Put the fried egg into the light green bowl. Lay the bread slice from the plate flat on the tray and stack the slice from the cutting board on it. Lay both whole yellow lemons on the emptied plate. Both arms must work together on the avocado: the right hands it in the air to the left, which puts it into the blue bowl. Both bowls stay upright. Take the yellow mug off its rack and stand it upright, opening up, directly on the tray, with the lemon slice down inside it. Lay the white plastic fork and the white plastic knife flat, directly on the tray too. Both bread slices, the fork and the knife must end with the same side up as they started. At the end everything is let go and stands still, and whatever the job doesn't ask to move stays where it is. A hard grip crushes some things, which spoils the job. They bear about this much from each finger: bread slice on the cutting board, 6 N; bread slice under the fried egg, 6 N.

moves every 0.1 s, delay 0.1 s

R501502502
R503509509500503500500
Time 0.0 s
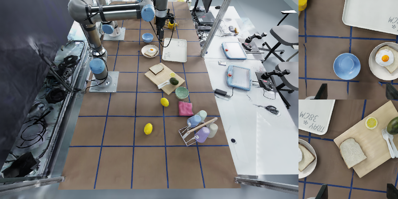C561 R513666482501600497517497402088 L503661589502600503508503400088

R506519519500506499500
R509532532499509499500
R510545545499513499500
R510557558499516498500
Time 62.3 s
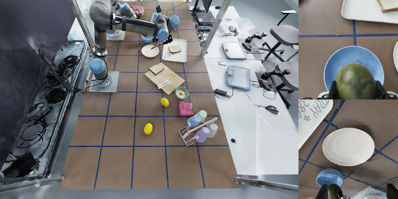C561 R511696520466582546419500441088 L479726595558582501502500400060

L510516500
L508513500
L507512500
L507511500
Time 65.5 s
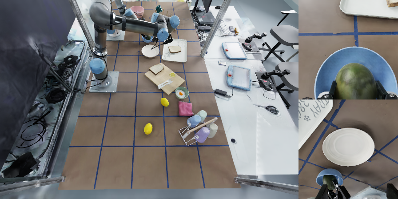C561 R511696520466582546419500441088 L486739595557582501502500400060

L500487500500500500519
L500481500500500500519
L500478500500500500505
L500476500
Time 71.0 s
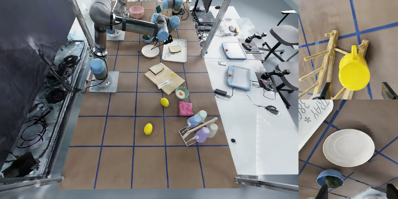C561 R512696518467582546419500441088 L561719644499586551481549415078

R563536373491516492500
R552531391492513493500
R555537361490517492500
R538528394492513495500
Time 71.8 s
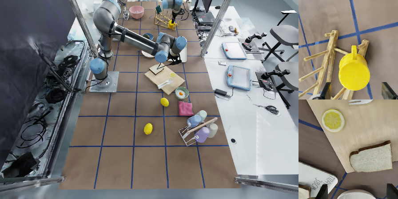C561 R535710465486591540408503461088 L561719644499586551481549415078

R509534338487518496500
R503526374490514497500
R490533335486519497500
R488525372489515498500
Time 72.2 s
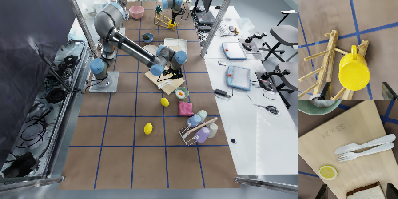C561 R539717435494594534404504472088 L561719644499586551481549415078

R472531337486519498500
R474523375490514499500
R455528345487518500500
R462521382490514500500
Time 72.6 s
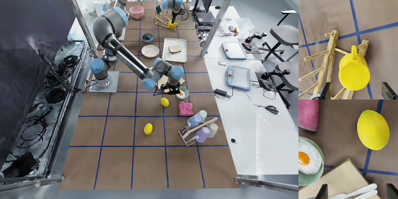C561 R536723400500597525401504485088 L561719644499586551481549415078

R442525358487518501500
R453519393490514501500
R435521376489517502500
R448516408492512502500
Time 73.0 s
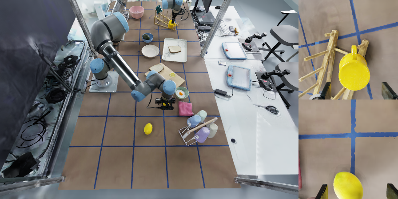C561 R524729365503599514400503500088 L561719644499586551481549415078

R433517397490514503500
R426517397490515503500
R439513419492512503500
R440512426493511503500
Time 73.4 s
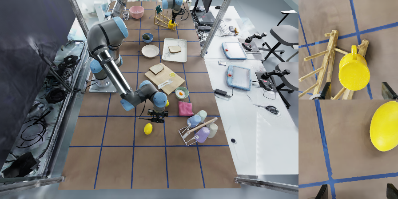C561 R510733340502600506401501511088 L561719644499586551481549415078

R453509445495509502500
R466506463496506502500
R478504477498504501500
R488503488
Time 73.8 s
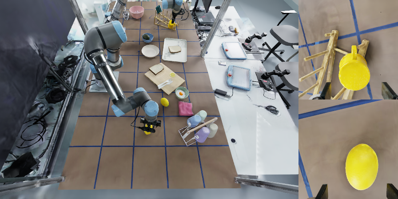C561 R498735326500600501402500519088 L561719644499586551481550415078

R494502494
R497501497
R498501499
hold
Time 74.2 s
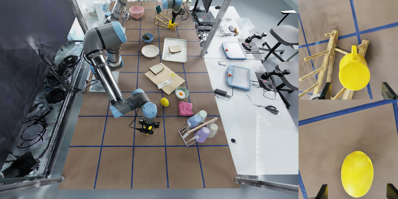C561 R496736324500600501402500521088 L561719644499586551481550415078

hold
R498506499500502500500
R498510498500503500500
R497514498500505500500
R497516498500506500500
R497516498500506500500
R498513499500505500500
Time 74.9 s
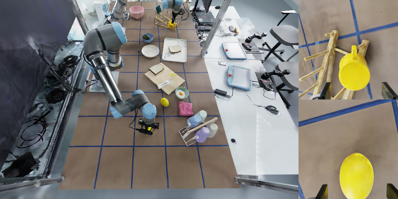C561 R496738323500600501403500524088 L561719644499586551481550415078

R498512499500504500500
R499511499
R499511500
R500511500
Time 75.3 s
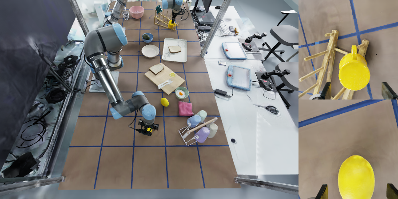C561 R495741323500600500404500527088 L561719644499586551481550415078

R500510500
R500509500
R500508500
R500508500
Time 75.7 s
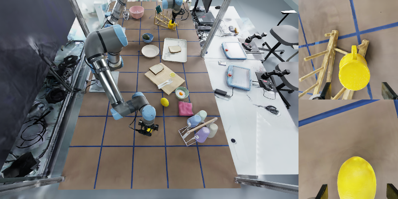C561 R495744323500600500404500528088 L561719644499586551481550415078

R500507500
R500506500
R500505500
R500505500
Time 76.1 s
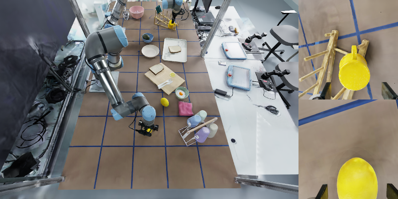C561 R495745323500600500404500528088 L561719644499586551481550415078

R500505500
R500505500
R500505500
R500505500
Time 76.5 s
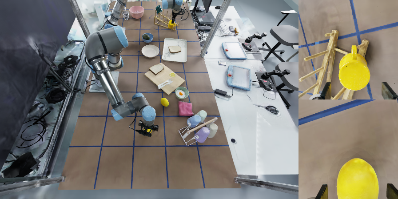C561 R495746323500600500404500528088 L561719644499586551481550415078

R500505500
R500505500
R500505500
R500505500
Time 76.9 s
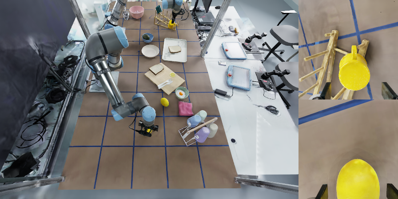C561 R495747323500600500404500528088 L561719644499586551481549415078

R500504500
R500503501
R500502501
hold
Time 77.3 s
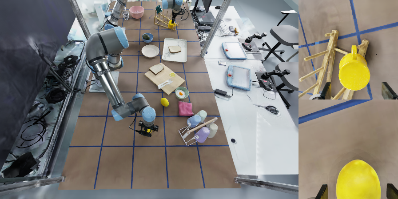C561 R495748323500600500404500528088 L561719644499586551481549415078

hold
hold
R500501500500500500460
R500500500500500500460
R500500500500500500460
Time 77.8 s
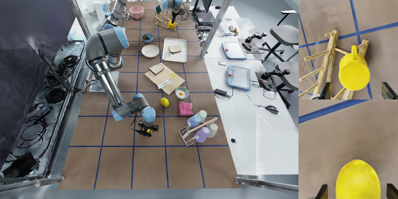C561 R495748323500600501404500528088 L561719644499586551481549415078

hold
R500500500500499500460
R500500500500499500460
R500500500500499500460
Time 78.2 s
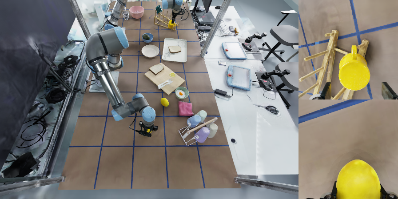C561 R495749323500600500404500528056 L561719644499586551481549415078

R500500500500500500460
R500494500500500500460
R500488500
R500482500
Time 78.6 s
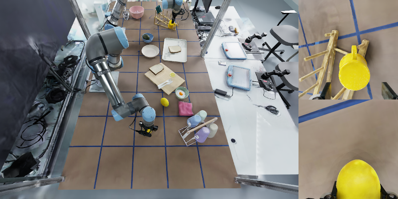C561 R495748323500600501404500527056 L561719644499586551481549415078

R500476499
R501473498
R501475498
R501475499
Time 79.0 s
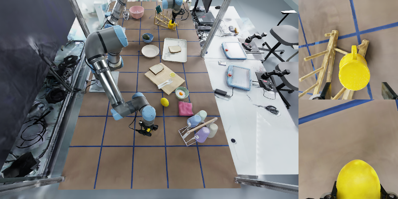C561 R495744323500600501404500527056 L561719644499586551481549415078

R500474499
R500473499
R500472499
R500472499
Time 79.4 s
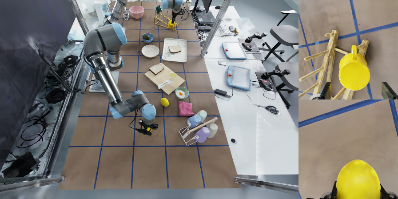C561 R495739323500600501404500527056 L561719644499586551481549415078

R500475498
R500475498
R501474498
R500473498
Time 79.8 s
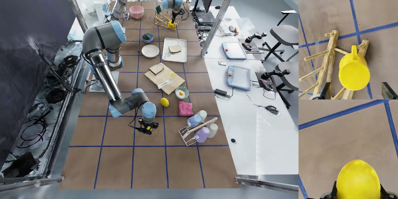C561 R495734323500600501404500527056 L561719644499586551481549415078

R500472498
R500472499
R500474499
R500480499
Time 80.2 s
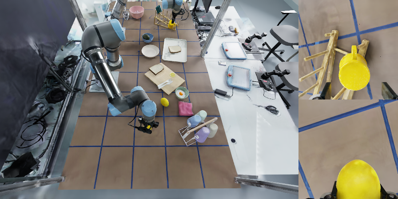C561 R495728323500600501404500527056 L561719644499586551481549415078

R500486499
R500491499
R500494498
R500496498
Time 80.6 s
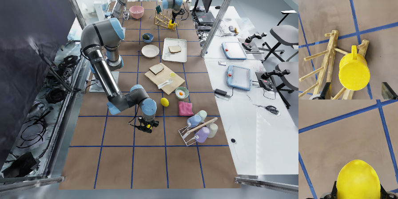C561 R495725323500600501404500527056 L561719644499586551481549415078

R500498499
hold
hold
hold
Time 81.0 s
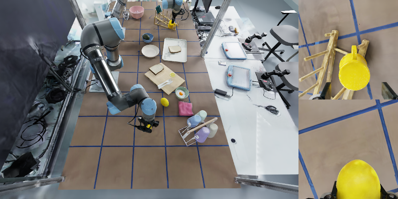C561 R495723323500600501404500527056 L561719644499586551481549415078

R504501503500499500490
R514502512500497500490
R530503528500492500490
R549505549500487500490
R567508573500482500490
R581511598500477500490
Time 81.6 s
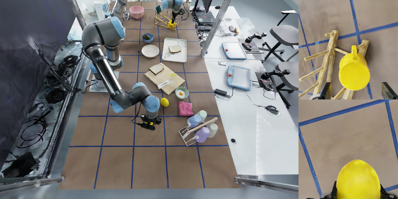C561 R501723329500600500402500522056 L561719644499586551481549415078

R566510583500481501490
R572512602500477501490
R575513624500474501490
R560511603500478501490
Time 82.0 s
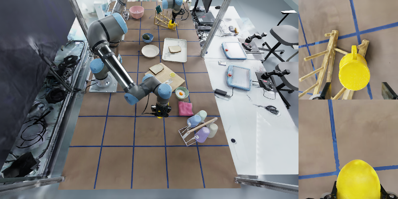C561 R519725350500600500400500505056 L561719644499586551481549415078

R563512629500474501490
R544510598500481500490
R547512627500476500490
R534510599500481500490
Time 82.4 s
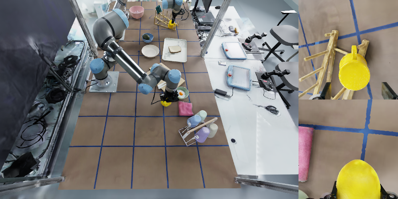C561 R533727378500600500401500485056 L561719644499586551481549415078

R536512632500475501490
R525510603500481501490
R524511637500475501490
R516510607500480501490
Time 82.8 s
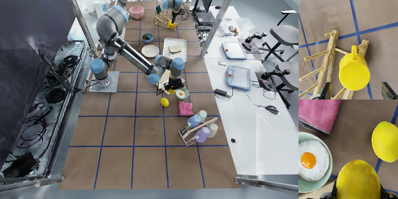C561 R542729405500600500406500467056 L561719644499586551481549415078

R511511641500474500490
R506510609500480500490
R498511641500475500490
R495509608500480500490
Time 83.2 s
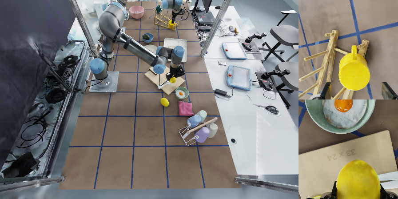C561 R545731435500600500413500450056 L561719644499586551481549415078

R485511637500475501490
R485509605500481501490
R473510631500476501490
R477509600500481501490
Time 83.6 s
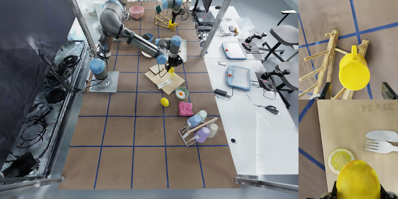C561 R543732464500600500424500435056 L561719644499586551481549415078

R464510622500477500490
R451511636500474500490
R457509611500478500490
R446510618500476500490
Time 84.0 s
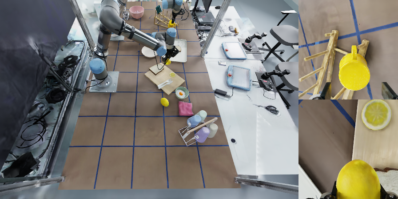C561 R537734489500600500435500424056 L561719644499586551481549415078

R439510615500476500490
R450508589500481500490
R445508587500481500490
R446508578499483500490
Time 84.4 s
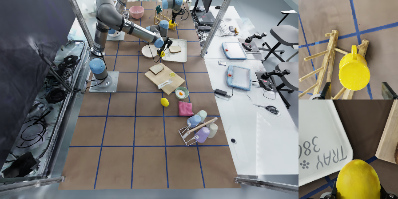C561 R522735519500600501453501412056 L561719644499586551481549415078

R449507569499485500490
R458507555499488500490
R471505536500492501490
R482505521500495501490
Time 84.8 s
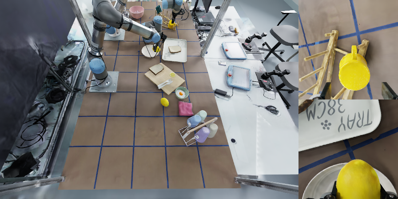C561 R512736534500600500464500407056 L561719644499586551481549415078

R490504511
R494504506
R496503503
R497503502
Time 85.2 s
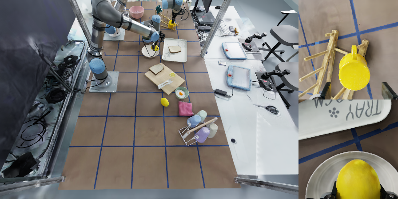C561 R508737539500600500468500405056 L561719644499586551481549415078

R498503501
R499502500
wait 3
R500505499
R500509499
R500511499
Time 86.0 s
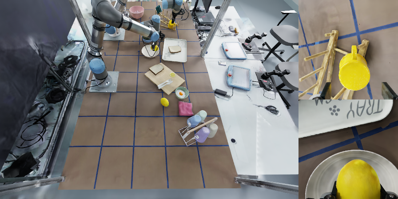C561 R507737540500600500468500405056 L561719644499586551481550415078

R501512499
R501512499
R501512499
R501511499
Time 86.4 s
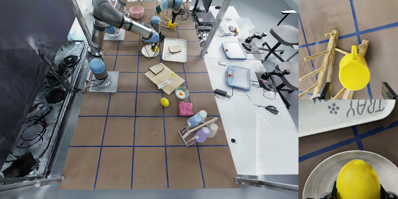C561 R507740540499600500468500405056 L561719644499586551481550415078

R501510499
R501509499
R501508499
R501507498
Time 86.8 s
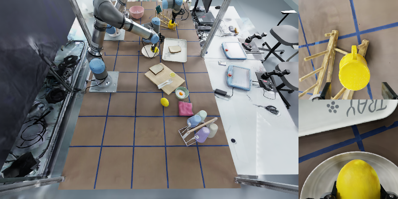C561 R507742540499600500468500405056 L561719644499586551481550415078

R501506498
R501505499
R501505499
R501505499
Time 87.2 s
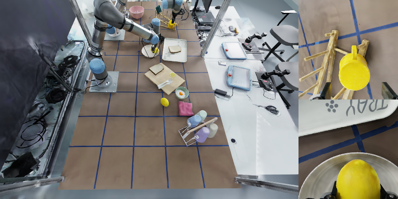C561 R507744540499600500468500405056 L561719644499586551481550415078

R501505499
R501505499
R501505499
R501504499
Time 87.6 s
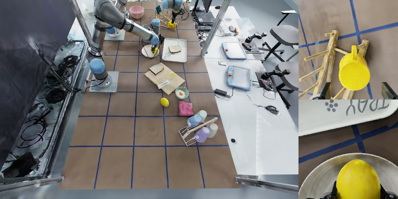C561 R507745540499600500468500405056 L561719644499586551481550415078

R501504499
R501504499
R500504499
R500505499
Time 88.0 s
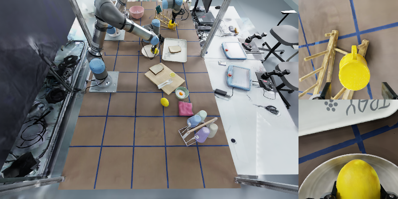C561 R507746540499600500468500405056 L561719644499586551481550415078

R500504499
R501503499
R501502499
hold
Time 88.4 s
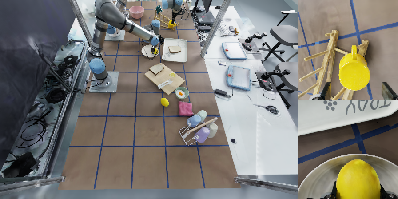C561 R507747539499600500468500405056 L561719644499586551481550415078

hold
hold
R501500499500500500519
R501499499500500500519
R500493500500500500519
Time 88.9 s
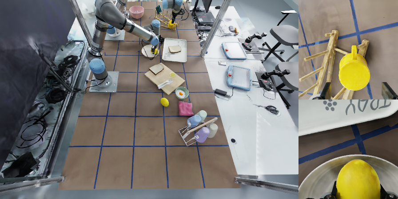C561 R507747539499600500468500405056 L561719644499586551481550415078

R500487500500500500519
R500481500500500500513
R501476501
R501473501
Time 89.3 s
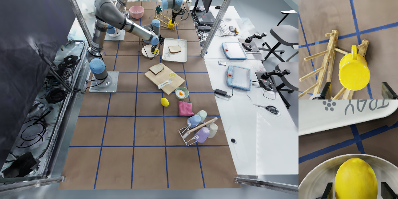C561 R507746539499600500468500405075 L561719644499586551481550415078

R501472501
R501472501
R501472501
R501477501
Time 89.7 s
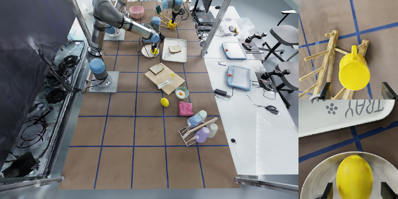C561 R507741539499600500468500405075 L561719644499586551481550415078

R501483501
R500488501
R500492501
R500494501
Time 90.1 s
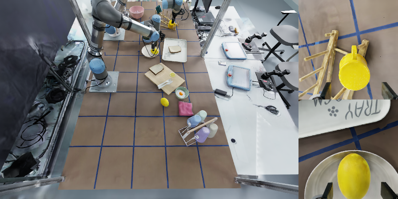C561 R507736539499600500468500405075 L561719644499586551481550415078

R500495501
R501496501
R501497501
R501498501
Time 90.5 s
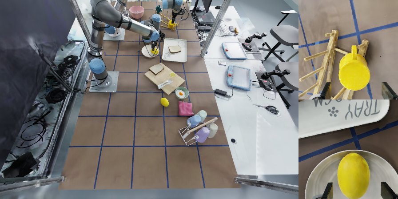C561 R507735539499600500468500405075 L561719644499586551481550415078

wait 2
R504499495500501499500
R517499477500503500500
R535499449500507500500
R555500413500511500500
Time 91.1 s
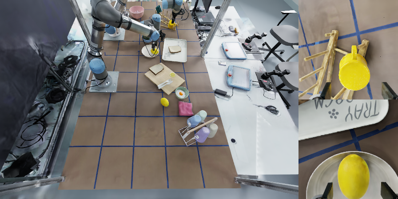C561 R509734538500600500467500405075 L561719644499586551481550415078

R570500376500515500500
R558501393500513500500
R561500366500516500500
R543501398500512500500
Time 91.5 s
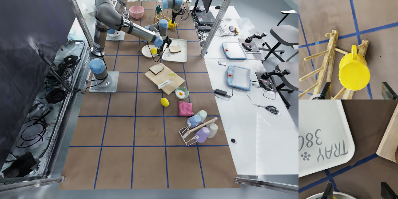C561 R524734515500600500458500409075 L561719644499586551481550415078

R545500366500515500500
R532500396500512500500
R533500360500516500500
R522500390500512500500
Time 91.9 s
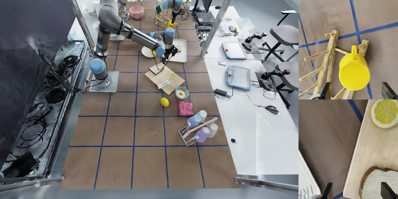C561 R535734487500600500448500415075 L561719644499586551481550415078

R519500355500516500500
R511500387500512500500
R504499355500516500500
R500500388500512500500
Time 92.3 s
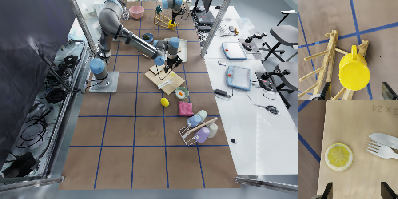C561 R541734456500600500438500421075 L561719644499586551481550415078

R491499361500515500500
R490500394500512501500
R480499373500514501500
R470499364500515501500
